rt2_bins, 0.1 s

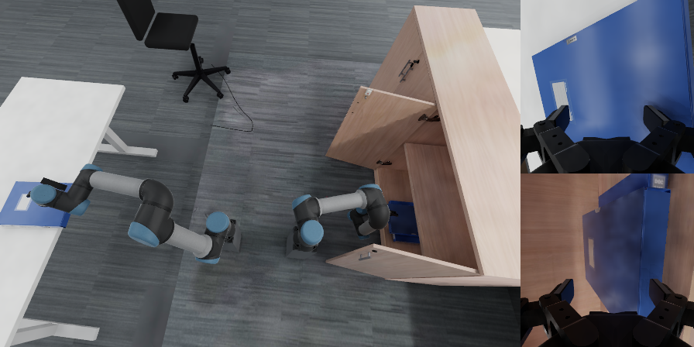R 279 -921 121, 0 -92 -40, 0 40 -92, 85. L -21 1051 747, 8 62 -78, -10 -77 -63, 85. Camera -269 -6 1855, 41 4 -91, 11 -99 0

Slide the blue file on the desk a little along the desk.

0 128 128 128 128 128 128 0 128 128 132 128 128 128 0
